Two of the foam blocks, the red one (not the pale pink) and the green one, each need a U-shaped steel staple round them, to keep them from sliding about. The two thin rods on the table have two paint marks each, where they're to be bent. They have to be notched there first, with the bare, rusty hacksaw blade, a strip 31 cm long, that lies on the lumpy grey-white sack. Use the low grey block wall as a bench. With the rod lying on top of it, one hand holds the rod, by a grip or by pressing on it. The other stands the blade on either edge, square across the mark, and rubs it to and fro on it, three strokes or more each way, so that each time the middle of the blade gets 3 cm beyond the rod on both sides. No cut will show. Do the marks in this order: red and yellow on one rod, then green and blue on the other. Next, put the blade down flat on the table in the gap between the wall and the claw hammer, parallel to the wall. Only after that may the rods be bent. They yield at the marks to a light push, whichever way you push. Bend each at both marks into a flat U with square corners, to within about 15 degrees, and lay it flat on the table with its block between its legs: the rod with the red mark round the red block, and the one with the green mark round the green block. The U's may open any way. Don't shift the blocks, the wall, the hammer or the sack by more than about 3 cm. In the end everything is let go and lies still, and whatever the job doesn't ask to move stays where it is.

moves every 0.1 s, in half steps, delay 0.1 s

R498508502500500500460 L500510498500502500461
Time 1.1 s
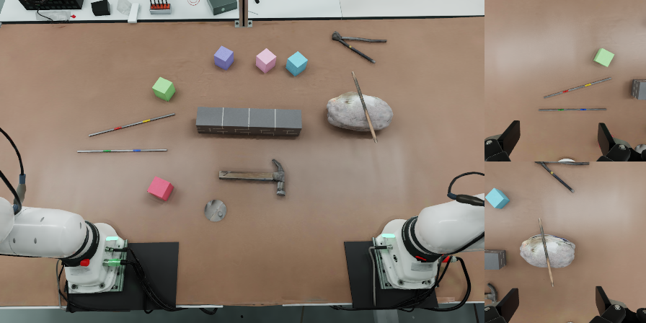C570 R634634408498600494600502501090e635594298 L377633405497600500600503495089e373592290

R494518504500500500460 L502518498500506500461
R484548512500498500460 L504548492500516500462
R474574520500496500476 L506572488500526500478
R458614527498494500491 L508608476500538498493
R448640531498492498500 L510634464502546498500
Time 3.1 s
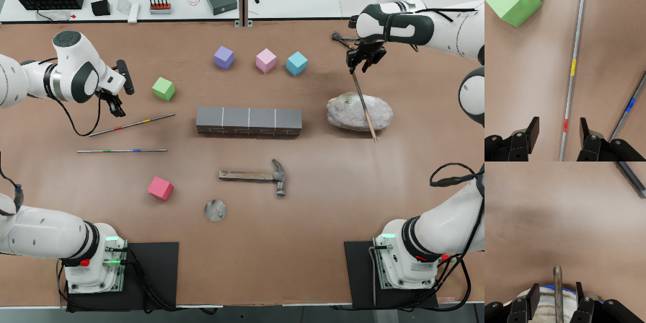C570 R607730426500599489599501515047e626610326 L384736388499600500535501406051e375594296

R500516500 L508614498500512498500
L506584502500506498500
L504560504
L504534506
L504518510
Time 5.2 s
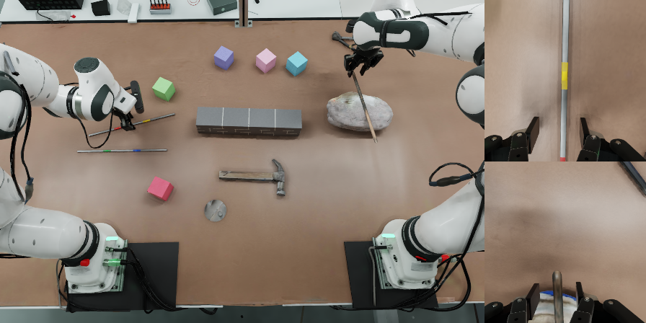C570 R607733426502600491599500514046e626611327 L385758387500600500527500404050e377602313

R500542494500500500484 L500498500500500500471
R498550494 L500500500500500500486
R498544498
R498536504
R496524508
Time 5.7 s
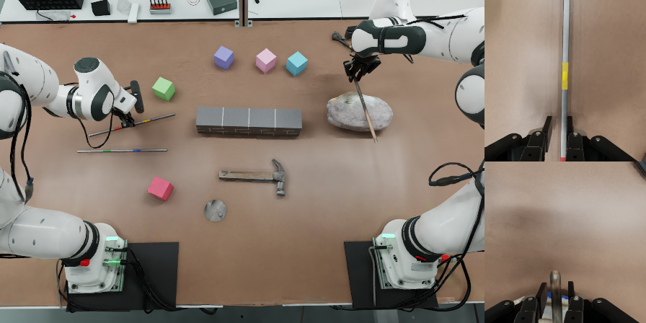C570 R607738423502600491599500514029e626611328 L385758387500600500527500404020e377602313

R496516510
R496512510500500500472 L500500500500500500480
R496510510500500500472 L500500500500500500480
R496510510500500500474 L500500500500500500481
R496508510500500500488 L500500500500500500494
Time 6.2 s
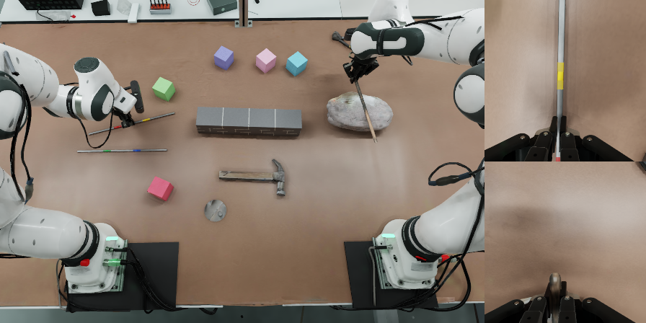C570 R607740423502600491599500514013e626612328 L385758387500600500528500404007e377602313

R496506510500500500488 L500500500500500500494
R496502510500500500488 L500500500500500500494
R498502508
R498502506
hold
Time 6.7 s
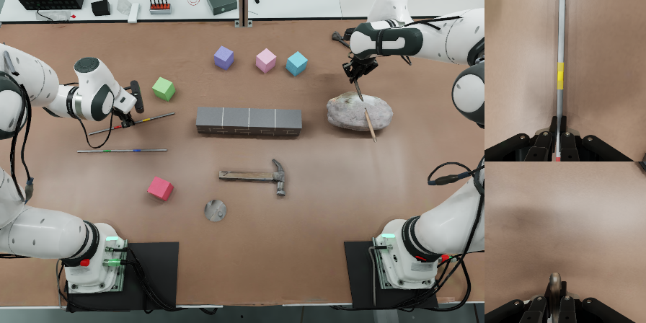C570 R607740424502600491599500514013e626613329 L385758387500600500528500404007e377602313

hold
hold
hold
R500492498 L500494498
R500488498 L502488498
R500476498 L504474496
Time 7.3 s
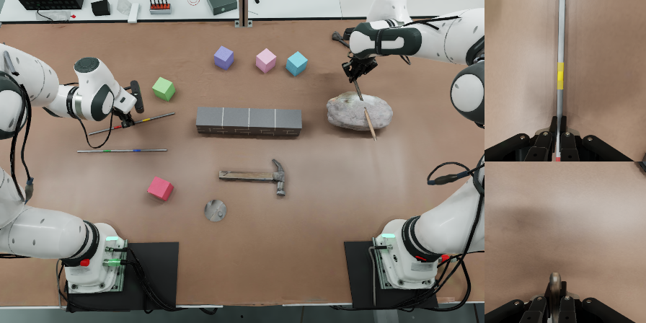C570 R607741425502600491599500514012e626613329 L385758387500600500528500404007e377602313

R500464496 L506460494
R500440488498506500490 L512434492500502500494
R500420480498512500490 L516408488500504500494
R500398458498516500490 L530382486500506500494
R499384440498520502490 L540364486500508500494
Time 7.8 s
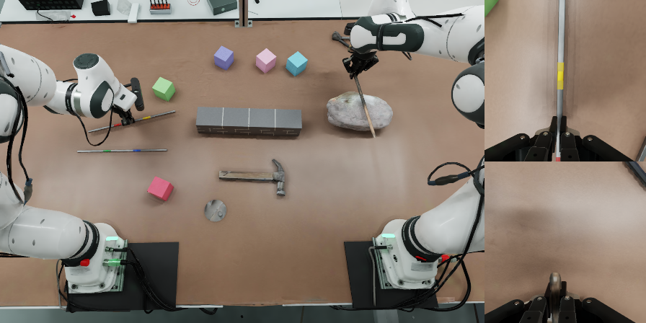C570 R606735426502600491599499510012e625612328 L387753388500600500526500403007e377600309

R497392410498542494490 L562364483500508500494
R493406384496564486490 L580370483500508500494
R490436354494582478490 L602396481500508500494
R490458338492590472490 L616420483500508502494
R488478332484594468490 L628450486500508502494
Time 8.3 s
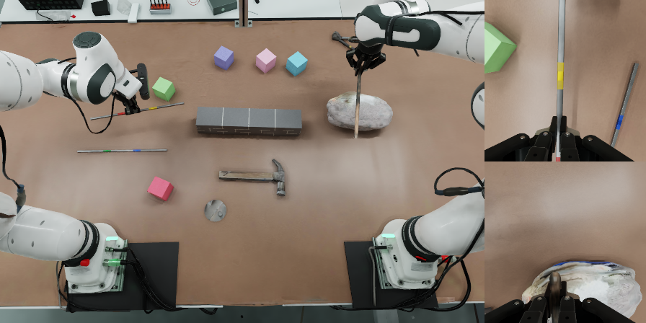C570 R603719414506599488596491475013e625603317 L402732387501600500518500402007e378594295

R488486332478596468490 L634468488500506502494
R486490344472596468490 L634482492498504504494
R484490354470596470490 L634490496498504504494
R472490364466596476490 L634498502498504504494
R460492368462598482490 L634502508498504506494
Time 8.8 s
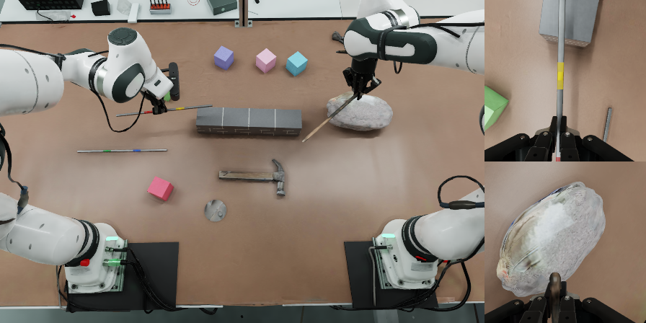C570 R598718388515593467558464427013e623600310 L429726383502600501510500400007e383594294

R449492375456598489490 L634504510500504506494
R443494381452598495490 L632502514500504508494
R435498391450600499490 L632502516502504508494
R429498397450600501490 L630500518502504508494
R423496401452600511490 L632500520502504508494
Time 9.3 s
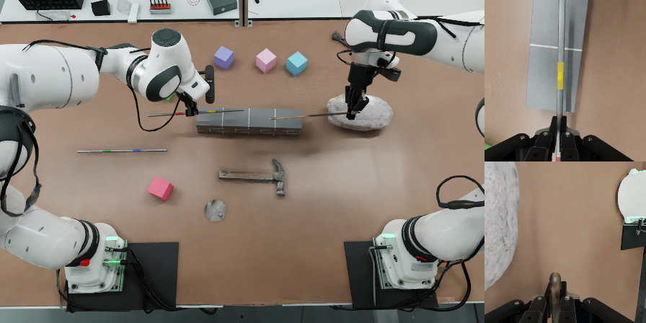C570 R588717368494579439502439421012e623600311 L458727381504600499504499400007e391599302

R417492405454600519490 L632500520504504510494
R411488409456600525490 L632502522504506510494
R407484415458604525490 L632504522504506510494
R401482423466602530490 L622514523504506508494
R399480425472598532490 L612524525506504508494
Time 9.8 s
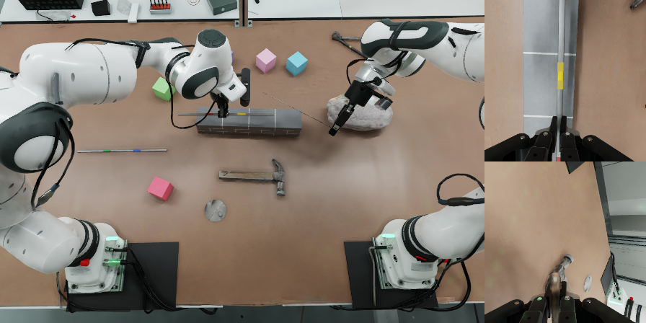C570 R570719355446555436469417455012e625600311 L485728380503600498497498400007e402607310

R407478433480590530490 L586538529506500508494
R415480439484584526490 L566548529506498508494
R435482449490566520490 L538548528506496508494
R453486457496552516490 L518542530506494508494
R474486470502538510490 L502526530506494508494
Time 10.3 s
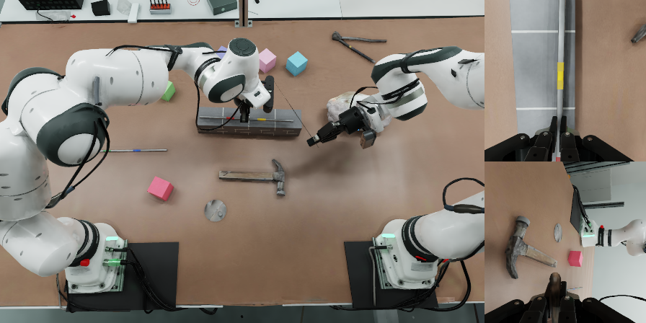C570 R551718346412533465470406488012e626596304 L501736379503600497493497400007e412617316

R486488482504528506490 L496512530508494506494
R498488488506520504490 L492500528510494506494
R504488492508514502490 L490494526510494506494
R506490492510512500490 L490494524510494506494
R506490492510510500490 L490494524510494506494
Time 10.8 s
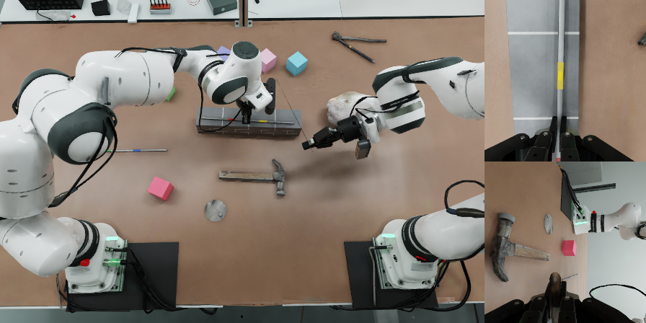C570 R547718344408529473472404494012e626595301 L502740380503600496493496400007e413620318

R506490492510510500490 L490494524510494506494
R506490490510510500490 L490494524510494506494
R506490488508508500490 L492494520508496504494
R506490488506504500490 L494496514504498504494
R504490492 L496498508
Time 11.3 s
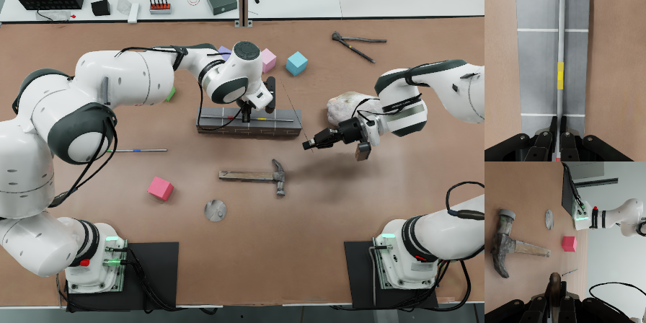C570 R548717343407529478472404492012e627594298 L501739382501600499495500400007e413620318

R502492498 L496500504
hold
R498502504
R498506504
R498506504
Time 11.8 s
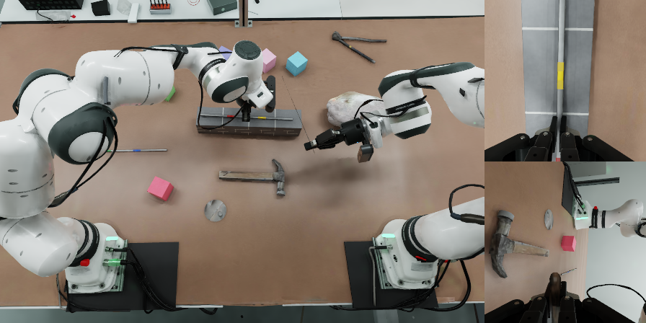C570 R549716342407530479472405490013e628593295 L501739383500600500495500400007e413620318

R498506504
R498506504
R498506504
R498506504
R498506504
R498504504
R498502504
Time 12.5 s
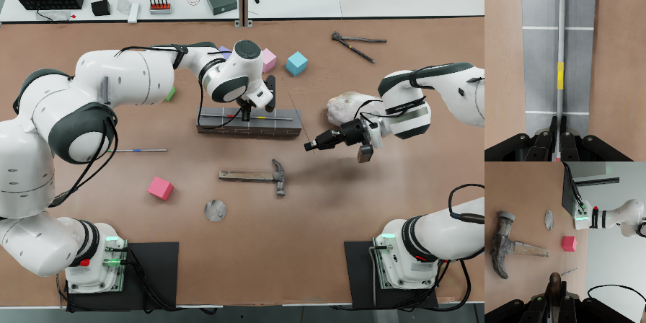C570 R549716342407530479471405491013e628593295 L501739383500600500496500400007e413620318

R498498504
R498498502
hold
hold
R500498498
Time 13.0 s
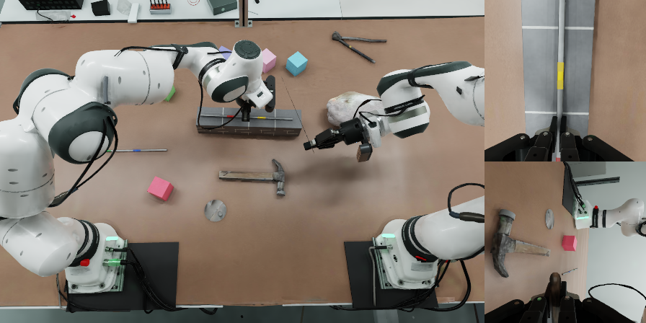C570 R548717343407530479471405491013e628594296 L501739383500600500496500400007e413620319

R500498498
R500498498 L500500494
R500498498 L500502490
L500504490
L500504488
L500502490
L500500492
L498500494502500498514
L498500494502498498514
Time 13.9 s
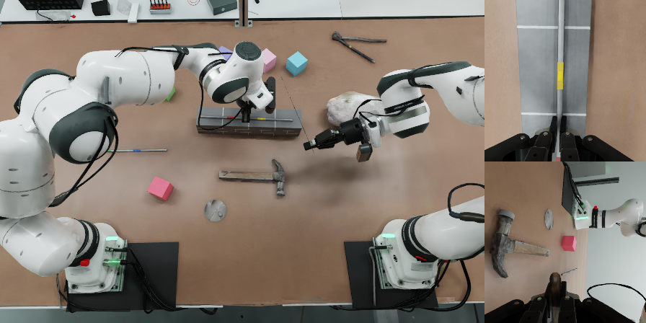C570 R548716343407530479472405491013e628594296 L501740382499600499495499400007e414621319

L498500494502498498514
L500498496
hold
hold
hold
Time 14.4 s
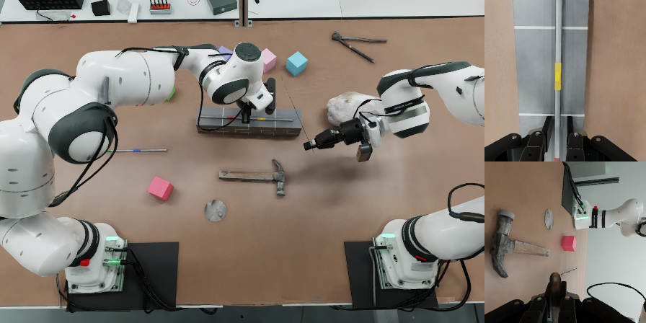C570 R548716343407530479472405491013e628594296 L501740382500600499495499400021e413620318

L498498498
L496498500
L496498500
L496498502
R492500498498502500490 L498490502
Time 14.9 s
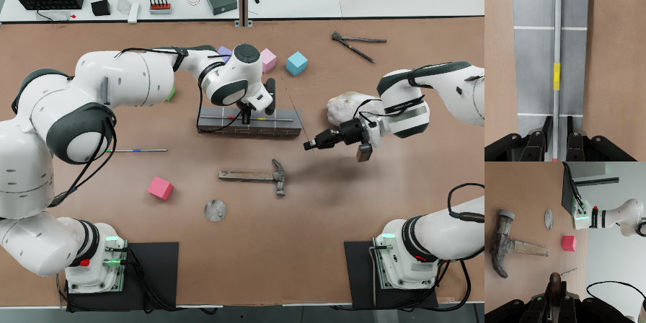C570 R548716343407530479472405491013e627594296 L501740381500600500496500400021e413620318

R484502498498504500490 L498482502
R456508497494510502490 L500464502
R430514497490518504490 L500446502
R394528495484526504490 L498428500498464502500
R370544490480532504490 L496416498498428502500
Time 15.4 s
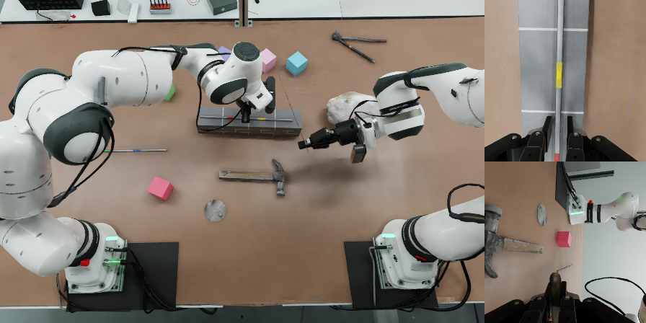C570 R541715344405526483475403495013e625594297 L501737382500600501498501400021e412618317

R350552488478536504490 L496418498498404500500
R338556490476538504490 L498424494496394498500
R332552496478534504490 L492438492494392496540
R330548500482528502490 L486450492494390496540
R338540506488518500490 L474466494494390496540
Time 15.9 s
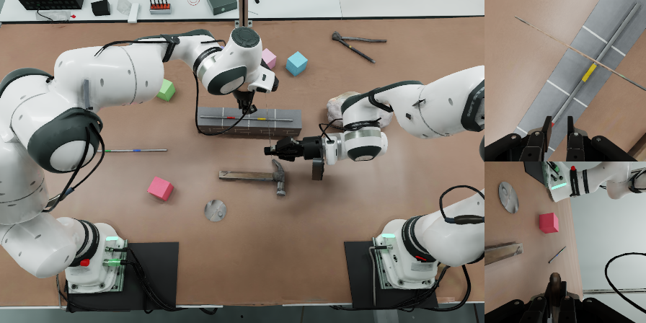C570 R513720340402519502481403513013e614599303 L498724383499600503556503417028e411613312

R346536508492510498490 L466476492494388496540
R368530512496506496490 L460492490494386496532
R386528515498506496490 L458504488494384496520
R416528513498506496490 L468524488494414494507
R438528511498504496490 L478542488496444494500
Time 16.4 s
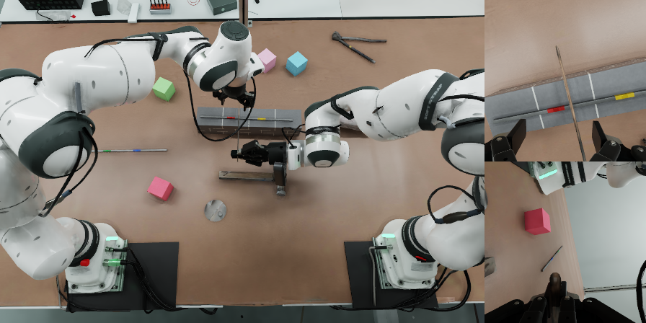C570 R487724340402518506484403518013e602606309 L489723384497600502597503477078e409610309

R462528510500504494490 L490558488496472494500
R478524510500504494490 L500568488496486494500
R488518508500504494490 L512564490494494494500
R494514506500504496490 L520558496494496494500
R496512504500504496490 L524542500496498494500
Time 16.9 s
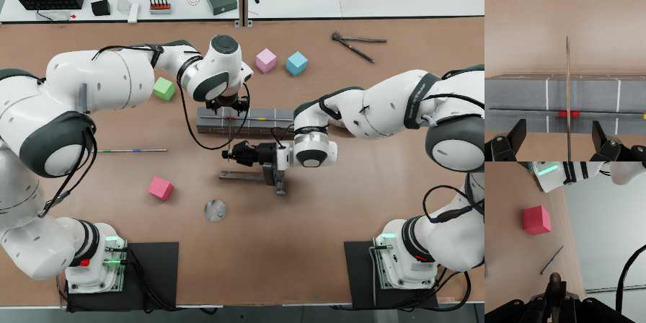C570 R481726340402518506483403518013e598610312 L484734382497600502600503494078e409610309

R496510504500504496490 L526530502496498494500
R496510504500504496490 L526516502496498494478
R496508502 L524508502496498494478
R496506500 L524502502496498494479
R498504500 L524502502496498494495
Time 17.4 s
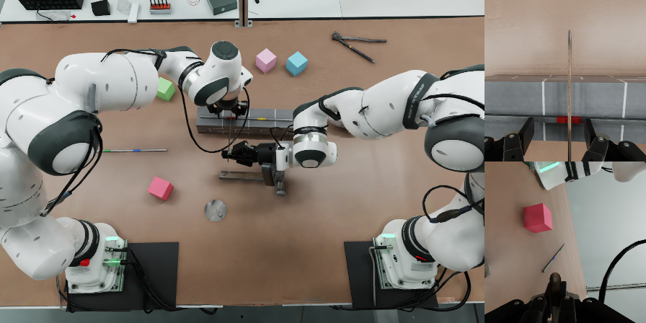C570 R480727341402519507482403518013e598610312 L484738382498600502600502494059e410611310

L524502502496498496500
L524502502496498496500
L522502504
L518504506
L512504506
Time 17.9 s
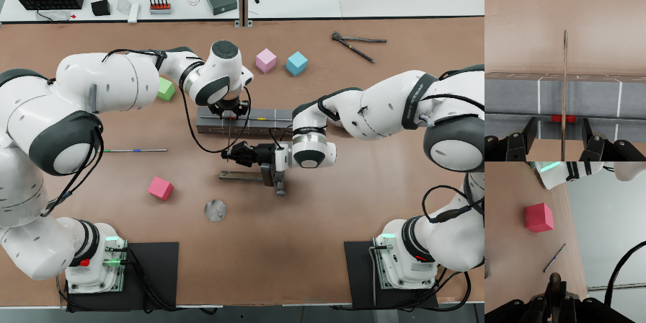C570 R480728341402520507482403518013e597610312 L486738382499600501600501496056e411612310

L506504504
hold
hold
L494496498
L494496498
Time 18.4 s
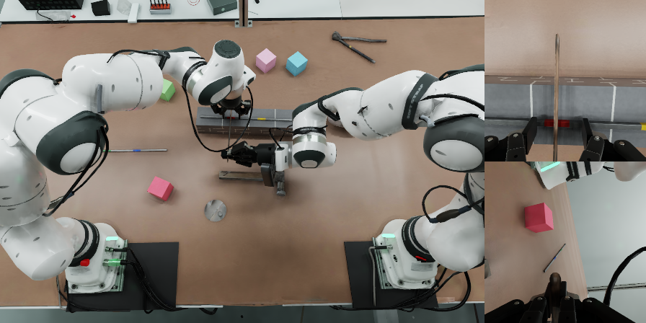C570 R480728341402520507482403518013e597610312 L487739383500600500600500495056e412613311

L496496496
L496496496
L498496496
L498496498
L498496498
L498496498
L498496498
L498496498
L498496498
L498496498
L498498498
hold
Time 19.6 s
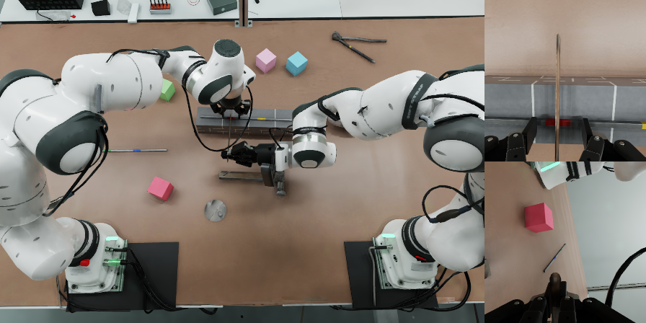C570 R480728341402520507482403518013e597610312 L487738383499600500600501495056e412613311

hold
L498502496
L498502496
hold
hold
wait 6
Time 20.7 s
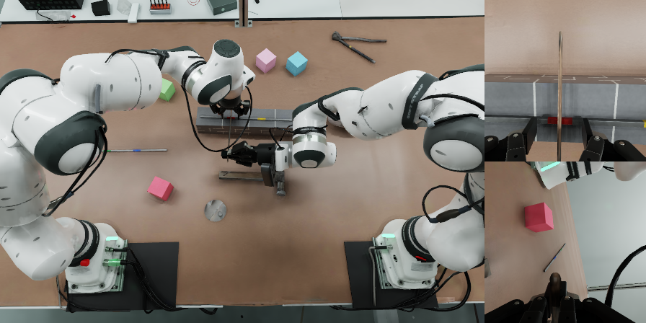C570 R480728341402520507482403518013e597610312 L487738382499600500600501495056e412613311

hold
R500498502 L502500502500500498460
R498500502 L502500502500500498460
R498506502500502500490 L500504502500500498460
R496512504 L498508502500500500470
R496522502 L496514500500500500485
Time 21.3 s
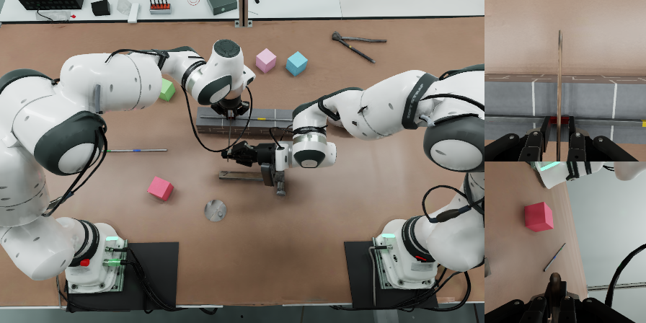C570 R480728341402520508482403518013e597611312 L487738382500600500600500495020e412613311

R496534502 L496518498500500500494
R496542502 L496522498
R494546502 L494528498
R492540504 L494528498
R492536504 L494530496
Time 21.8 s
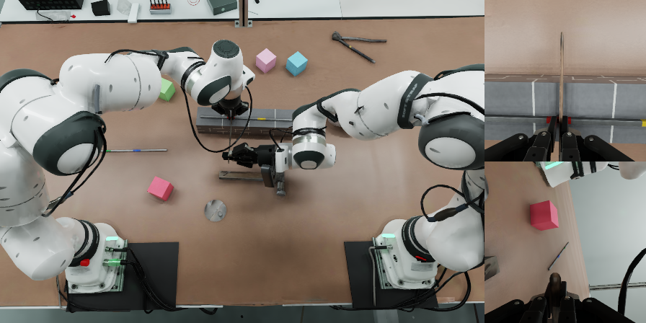C570 R481731341402521508481403517012e596612314 L487738382500600500600500495010e411612311

R494534528 L494530496
R495534550 L494530498
R499540594 L494530498
R503544626 L494530496
R503540624494498500490 L494530496
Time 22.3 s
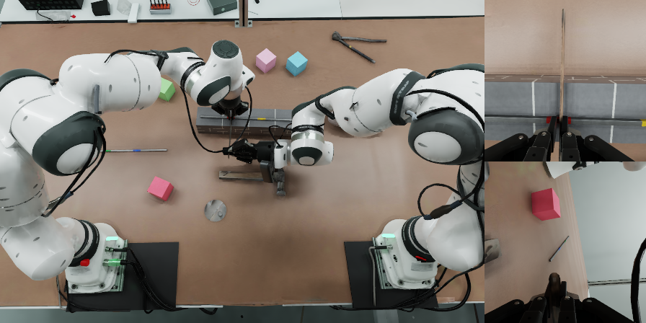C570 R481735349403520510482403516013e595616317 L487738382501600501600499495010e411612311

R499538610492496500490 L494530496
R493522546492496498490 L494530496
R490508490494494498490 L492530496
R487496422494494498490 L492530496
R487488374494494496490 L492530496
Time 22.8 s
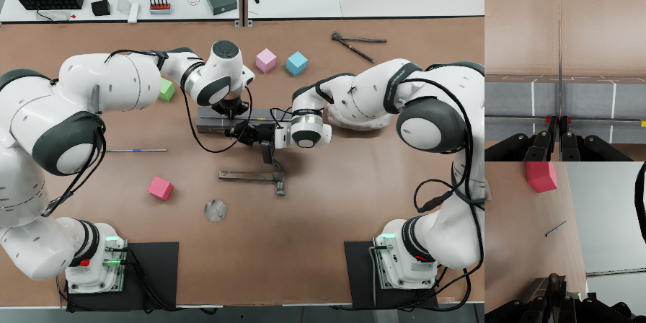C570 R481736365402518511484403517013e596621323 L487738383501600501600499495010e411612311

R492486344494496496490 L492530496
R496486322496494496490 L492530496
R502486344498494496490 L492530496
R507488376498494496490 L492530496
R513500444 L492530496
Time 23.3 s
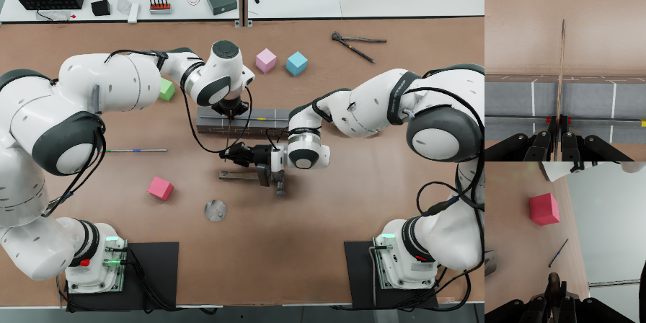C570 R478735341402519509483403518013e595617318 L487738382501600501600499495010e411612311

R516514496 L492530496
R517524560 L492530496
R517530600 L492530496
R512532630 L492530496
R508534644 L492530496
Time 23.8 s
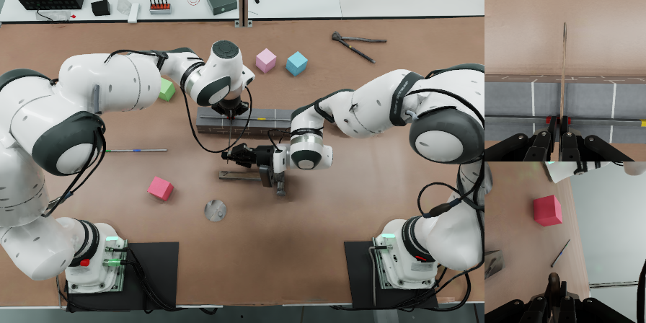C570 R480735345402520509482403517013e595616318 L487738382501600501600499495010e411612311

R501534620 L492530496
R497534590494498500490 L492530496
R492520528494496498490 L492530496
R488506478494494498490 L492530496
R487496416494492496490 L492530496
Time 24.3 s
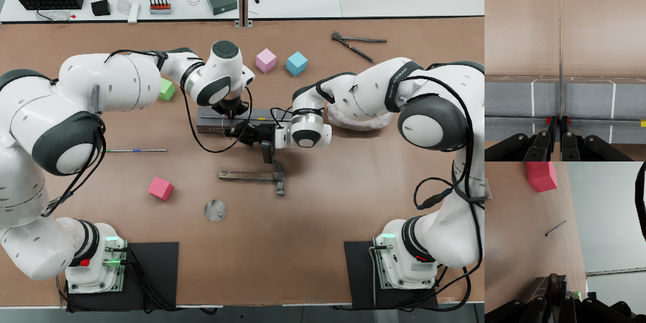C570 R482737366402518512484403516013e597621325 L487738383501600501600499495010e411612311

R487488374494494496490 L492530496
R492486344496494496490 L492530496
R496484322496494496490 L492530496
R502486344498494496490 L492530496
R507486376 L492530496
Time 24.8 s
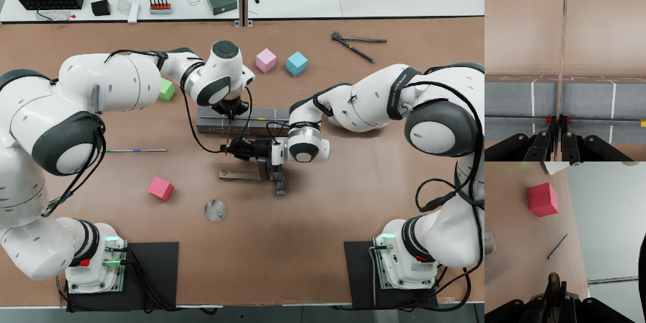C570 R478735347402519510483403518013e596618321 L487738383501600501600499495010e411612311

R513500442 L492530496
R516512496e508504510 L492530496
R517522560e510522534 L492530496
R517530602 L492530496
R512532630 L492530496
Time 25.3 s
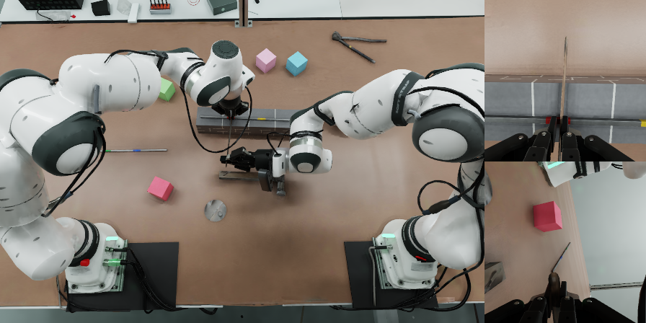C570 R479735341402520509482403517013e596616319 L487738383501600501600499495010e411612311

R506536644 L492530496
R501534620494498500490 L492530496
R495532590494496498490 L492530496
R491528544494496498490 L492530496
R490524514492494498490 L492530496
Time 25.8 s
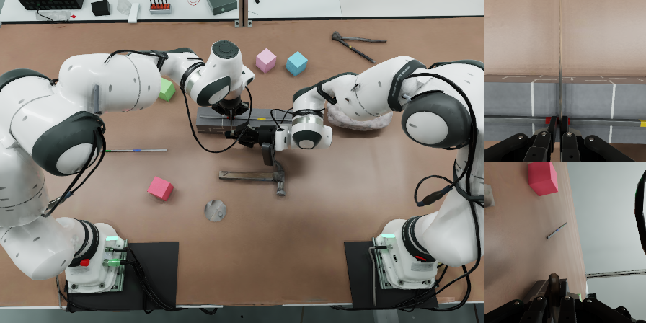C570 R482737365402519512483403516013e598621326 L487738383501600501600499495010e411612311

R492522494492494498490 L492530496
R494522488492494496490 L492530496
R494522488494494496490 L492530496
R494522488494494496490 L492530496
R494522488494494498490 L492530496
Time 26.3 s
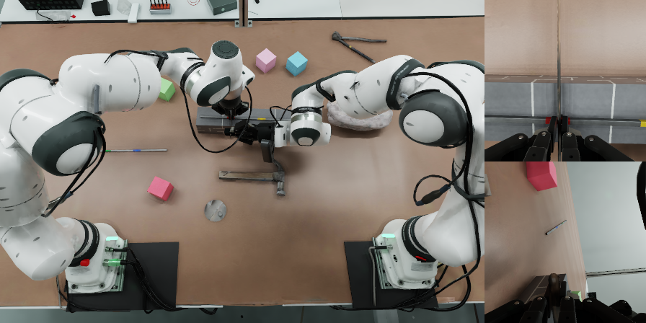C570 R481737367402519511483403516013e598623327 L487738383501600501600499495010e411612311

R496522488494496498490 L492530496
R498522488496496498490 L492530496
R498520488 L492530496
R498520490 L492530496
R498520490 L492530496
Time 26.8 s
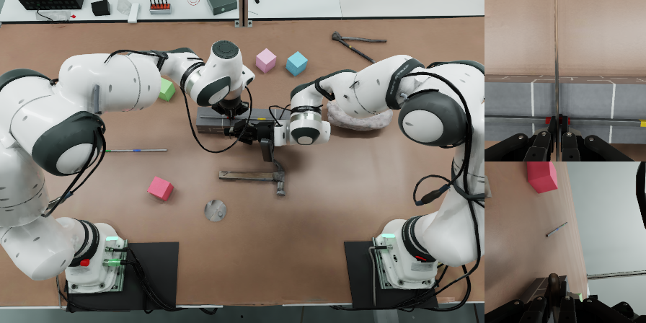C570 R481737367402519509483403517013e598623327 L487738383501600501600499495010e411612311

R498520490 L492530496
R498510472 L492530496
R497500454 L492530496
R495492410 L492530496
R492484366 L492530496
R492482326 L492530498
R498480308 L494530498
R508482334 L494530498
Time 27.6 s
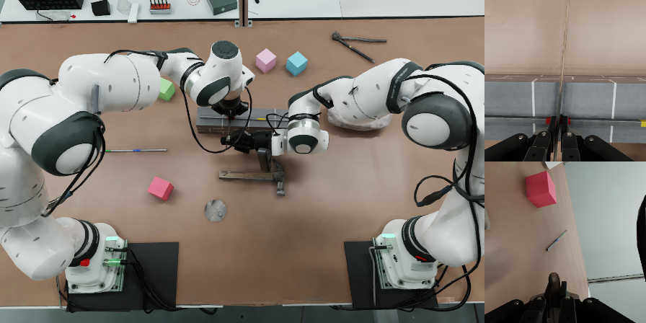C570 R478736354402518509483403519013e597621325 L487738382501600501600499495010e411612310

R518484372 L494530498
R525498444 L494530498
R528510502 L494530498
R529518566500508500490 L494530498
R529526608500508500490 L494530498
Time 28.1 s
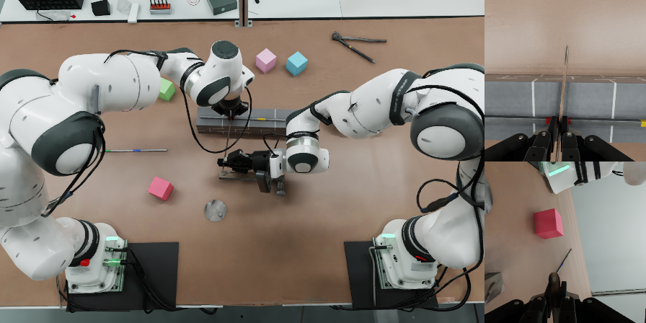C570 R477735337402520505481403518013e596617320 L487738382501600501600499495010e411612310

R526528642498506502490e517538554 L494530498
R522528662498506502490e519548564 L494530498
R518528644496508502490 L492530498
R513528614496506500490 L492530498
R505514546 L492530498
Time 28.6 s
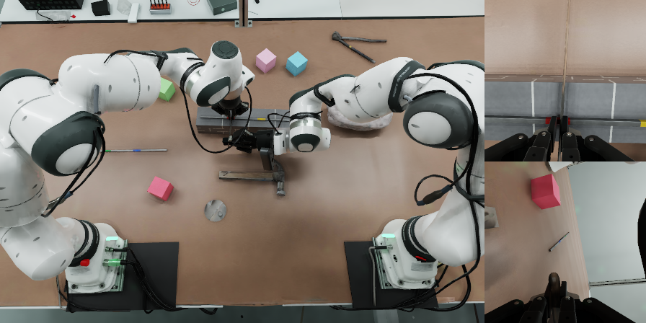C570 R480737359402519507482403517013e598621326 L487738382501600501600499495010e411612310

R502502496 L492530498
R501494434 L492530498
R499486388 L492530498
R500482350 L492530498
R506482326 L492530498
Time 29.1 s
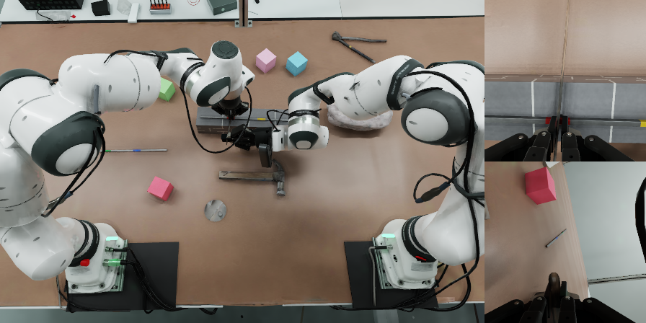C570 R478736358402518508484403519013e599622327 L487738382501600501600499495010e411612310

R514468346 L492530498
R519456376 L492530498
R527448430 L492530498
R528442472504506498490 L492530498
R526450498506508498490 L492514498498500502540
